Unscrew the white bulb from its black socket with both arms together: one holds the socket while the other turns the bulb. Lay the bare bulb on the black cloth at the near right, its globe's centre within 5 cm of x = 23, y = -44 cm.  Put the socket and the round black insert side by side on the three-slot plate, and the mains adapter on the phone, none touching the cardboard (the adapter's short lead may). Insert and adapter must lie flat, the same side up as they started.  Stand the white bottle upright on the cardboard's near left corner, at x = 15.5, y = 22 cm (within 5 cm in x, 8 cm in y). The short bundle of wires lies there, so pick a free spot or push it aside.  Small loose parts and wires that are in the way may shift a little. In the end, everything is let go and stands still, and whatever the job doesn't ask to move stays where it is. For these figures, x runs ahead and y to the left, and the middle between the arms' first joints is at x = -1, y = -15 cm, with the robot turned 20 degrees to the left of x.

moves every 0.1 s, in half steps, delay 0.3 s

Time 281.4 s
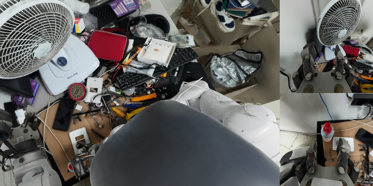C576 R440724226427558465456500590069e554693288 L408649275460504591592501540060e450693155

R547492560507500488494
R545492559507500488494
R549496561509500486495
R531494541505500492500e526490514
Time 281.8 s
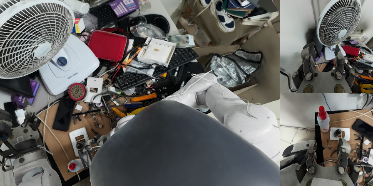C576 R450723235432566467456500590068e561690295 L408649275460504591592501540060e450693155

R530494543505500492500e528490513
R543496548505500489500
R550496560507502488500
R531496541507502493500
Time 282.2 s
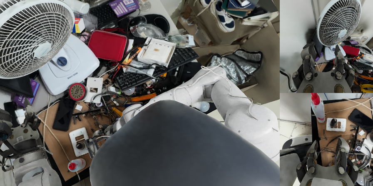C576 R459722245439573469455500589063e568686300 L408649275460504591592501540060e450693155

R531494541505500492493
R543494548506498487493
R548494563509500486500
R530496543505502492500
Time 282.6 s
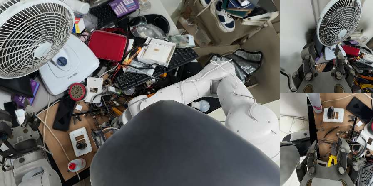C576 R468721254445579471454501589060e573682304 L408649275460504591592501540060e450693155

R531496541505502492500
R544496547506500490500
R550494560507500488500
R534496540505500492500
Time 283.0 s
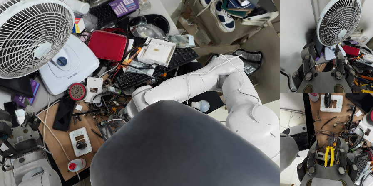C576 R475720262451583474454501589057e578678307 L408649275460504591592501540060e450693155

R535496539507502493493
R550498541507500488493
R558500551509500486500e538452519
R535500534505500492500e523460517
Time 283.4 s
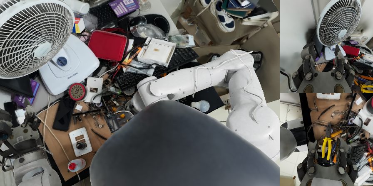C576 R484720271458588478454500589054e584672310 L408649275460504591592501540060e450693155

R538502533505500492500
R553502536505500489500
R565504543506500487500
R538502529504500493500
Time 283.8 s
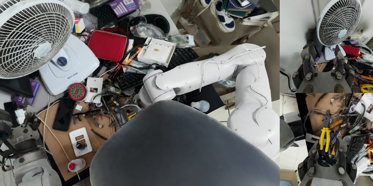C576 R492720277464591481453500588050e590667312 L408649275460504591592501540060e450693155

R541504526504502493494
R556506528504500490494e542462498
R569510537505500489500e548454495
R545506526504500493500
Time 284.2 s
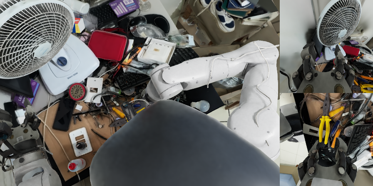C576 R503721284471594483452501588048e598661312 L408649275460504591592501540060e450693155

R547506523505500492500
R558506525505500489500
R570510532506500487500
R545506522503500492500
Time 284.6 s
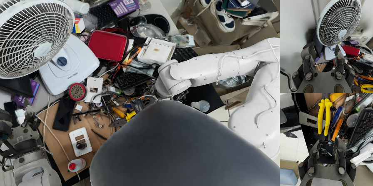C576 R514722289477596485451502587045e605655311 L408649275460504591592501540060e450693155

R548508521503502492494
R561510524504500490494
R571512530505500489500
R547508520503500492500
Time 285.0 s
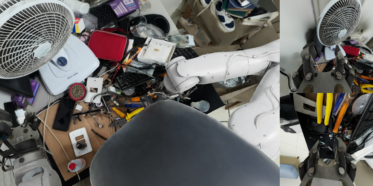C576 R524724294483598488451502587043e612650308 L408649275460504591592501540060e450693155

R545516519503502492500
R553526521504500490500
R558530525504500490500
R538520515502502494500
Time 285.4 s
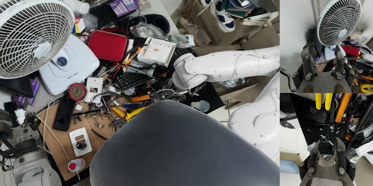C576 R534726298489599490450503587040e617646305 L408649275460504591592501540060e450693155

R525524509
R516528508
R519530507
R516524505
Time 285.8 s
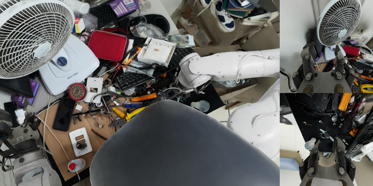C576 R542731302493599492451503587040e621643302 L408649275460504591592501540060e450693155

R514520504
R510516504
R510514504
R508512503
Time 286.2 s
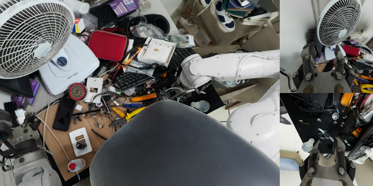C576 R545736303493599492451503587040e621643302 L408649275460504591592501540060e450693155

R508512503
R508512503
R506508502
R503504502
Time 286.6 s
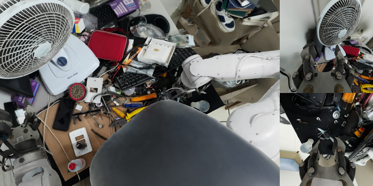C576 R546738303493599492451503587040e621643302 L408649275460504591592501540060e450693155

hold
hold
hold
hold
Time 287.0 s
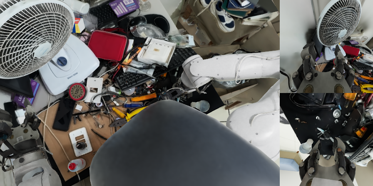C576 R547740304494599492451504587040e621643302 L408649275460504591592501540060e450693155

R503526499498500499500
R501552498495500497500
R503548495
R500534496
R499522497
R498516499
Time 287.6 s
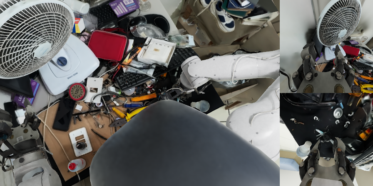C576 R547747304495599490451506587040e619646303 L408649275460504591592501540060e450693155

R498508499500500500475
R500502500500500500475
R500500500500500500485
R500500500500500500488
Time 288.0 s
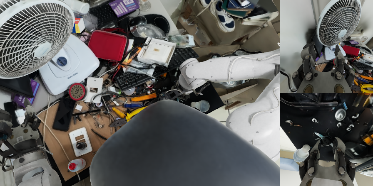C576 R547750304495599490451506587030e618648303 L408649275460504591592501540060e450693155

R500500500500500500488
R500500500500500500488
R500486500
R500470500
R493438503
R489416502
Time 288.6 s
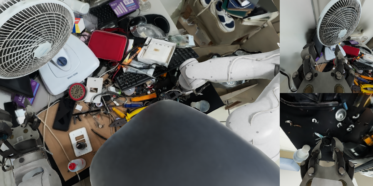C576 R547750303495599490451507587028e618648303 L408649275460504591592501540060e450693155

R490444505
R494480506
hold
hold
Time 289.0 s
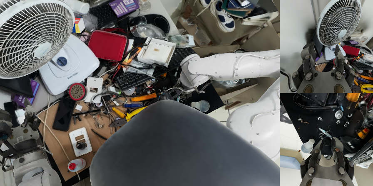C576 R546737303495599490451507587028e620644302 L408649275460504591592501540060e450693155

hold
R462474485
R425450469
R406452465501498506490
R419466470501498506490
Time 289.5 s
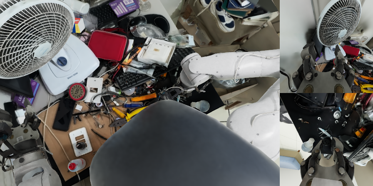C576 R545736303496599490451507587028e619645303 L408649275460504591592501540060e450693155

R428474471
R426482472498500506490
R424490471499504509490
R427494473498504506490
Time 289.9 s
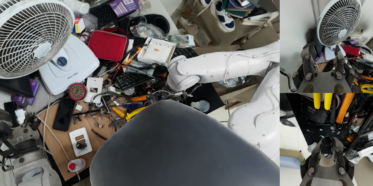C576 R531729297496599490452506587028e610652308 L408649275460504591592501540060e450693155

R449496480e454504521
R448498481498502506490e454498521
R438500482500504507490
R429500474500504507490
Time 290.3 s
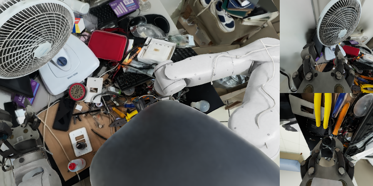C576 R517727291491599490454505589028e599658313 L408649275460504591592501540060e450693155

R450500478
R450502478498502503490e448494515
R438504478500506504490e438490515
R430500477501504506490
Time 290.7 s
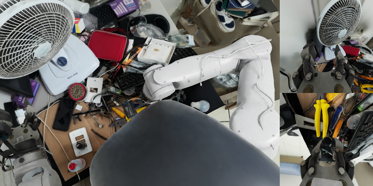C576 R506727287487599490456504590028e588660316 L408649275460504591592501540060e450693155

R450500482
R451500481498502506490
R438502478498506506490e443492504
R430502472498504506490e430488503
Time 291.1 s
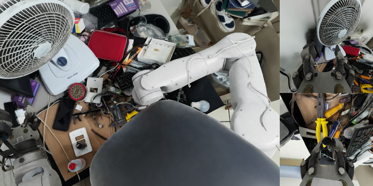C576 R494727283484598489459503591028e577660318 L408649275460504591592501540060e450693155

R451500483
R452500482500502504490
R439502476500506504490
R428502471498506506490e433496491
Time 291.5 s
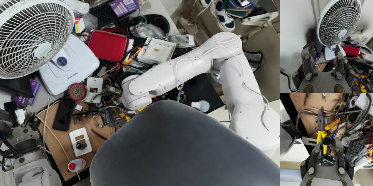C576 R483727279480597489462502592028e566660318 L408649275460504591592501540060e450693155

R451502476e451488495
R453502485501502503490
R440502479500504504490
R428500471500504507490
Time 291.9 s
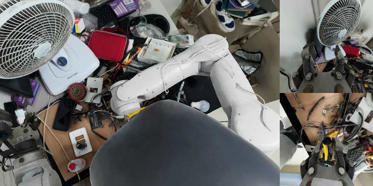C576 R470728274476596489465502594028e555660316 L408649275460504591592501540060e450693155

R450500478
R451502476498502503490
R439504476498506506490
R429504470498506506490e443500471
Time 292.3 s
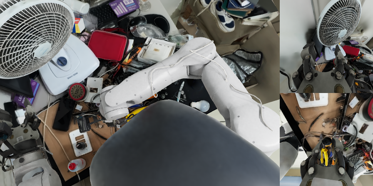C576 R460728271473596490468501595028e546660313 L408649275460504591592501540060e450693155

R451504476e457494478
R452508479502502501490
R441516477502504501490
R432520469
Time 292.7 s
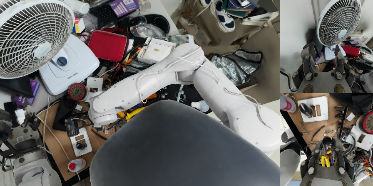C576 R449729266469595490471501596028e537661308 L408649275460504591592501540060e450693155

R460514477
R465522480503502495490
R456536479507502488490
R453538470507500488490
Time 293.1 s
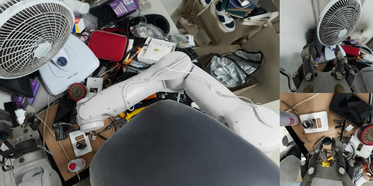C576 R438731262469595491473500596028e527661301 L408649275460504591592501540060e450693155

R468522475504498493490
R482526487502498494490
R490532494
R493532493
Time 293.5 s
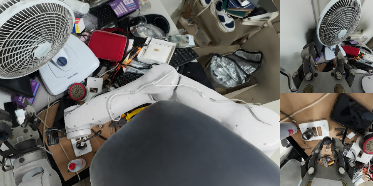C576 R429738258475597495473498596028e517662290 L408649275460504591592501540060e450693155

R493526493501500498490
R494522494
R495518492
R496516495501500498490
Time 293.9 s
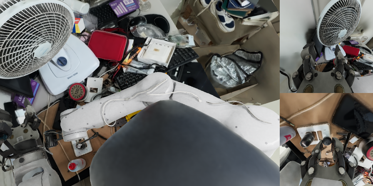C576 R427744258477597496473498596028e514663284 L408649275460504591592501540060e450693155

R497514498
R496512495
R496512495
R498510496
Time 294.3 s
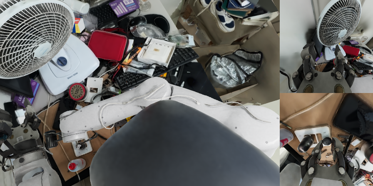C576 R426747257478597497473497596028e513664281 L408649275460504591592501540060e450693155

R499506497
hold
hold
hold
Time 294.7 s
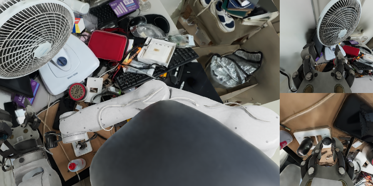C576 R426748257478597497473497596028e512664279 L408649275460504591592501540060e450693155

R499502497501500498514
R501502498501500498512
R501500498500500500508
hold
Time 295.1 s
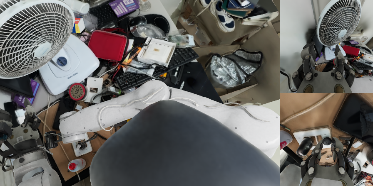C576 R426748257478598497473497596029e512664279 L408649275460504591592501540060e450693155

hold
hold
R503462502492512505500
R507424504484524511500
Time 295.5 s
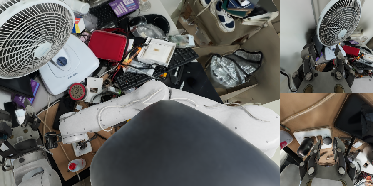C576 R426749257478598497473497596038e513664281 L408649275460504591592501540060e450693155

R516424515478528512500
R529444521477528509500
R544466523478528505500
R553480521476530504500
R557488522477530502505
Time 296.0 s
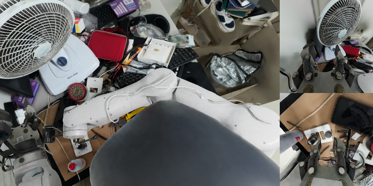C576 R429735258470595489492509599038e521665292 L408649275460504591592501540060e450693155

R557490522477530502505
R555488521476530504506e584542525
R557490519475530503500e586544517
R557490519475530503500
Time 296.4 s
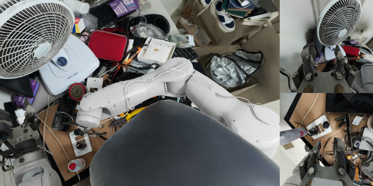C576 R438732261466592481511523597041e533670300 L408649275460504591592501540060e450693155

R557490519477530502500
R557490522477530502500
R558490520476530501500
R560492521477530502506
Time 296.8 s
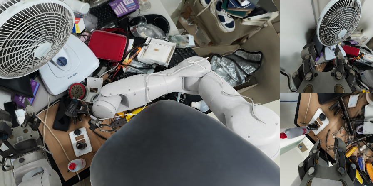C576 R450729265458587474533542585045e552678304 L408649275460504591592501540060e450693155

R559494519477530502506
R563498516476530501506
R562498513477530502500e593528462
R564502512481530500500e588524458
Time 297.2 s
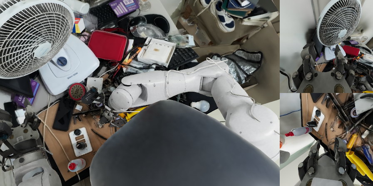C576 R461726269450581469548556568050e570683302 L408649275460504591592501540060e450693155

R564504507483530497500
R564506507499526487505
R566510508509520482505
R535500501509512486500
